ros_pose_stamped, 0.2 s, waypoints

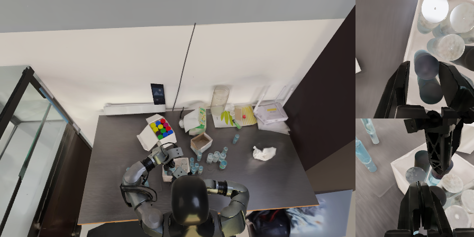R 250 65 97, 57 63 -53, 74 -67 1, 0. L 319 73 87, 7 -34 -94, -97 -25 2, 35. Camera -84 49 1092, 57 -1 -82, -3 -100 0
right_pose: {position: {x: 0.2501, y: 0.0655, z: 0.0973}, orientation: {x: -0.796, y: -0.358, z: -0.446, w: 0.195}}
right_gripper: {position: 0.0000}
left_pose: {position: {x: 0.3194, y: 0.0730, z: 0.0866}, orientation: {x: 0.779, y: -0.603, z: 0.131, w: 0.116}}
left_gripper: {position: 0.0345}

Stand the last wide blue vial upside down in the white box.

right_pose: {position: {x: 0.2441, y: 0.0603, z: 0.1074}, orientation: {x: -0.798, y: -0.360, z: -0.442, w: 0.197}}
left_pose: {position: {x: 0.3180, y: 0.0723, z: 0.0998}, orientation: {x: 0.777, y: -0.605, z: 0.129, w: 0.118}}
left_gripper: {position: 0.0348}
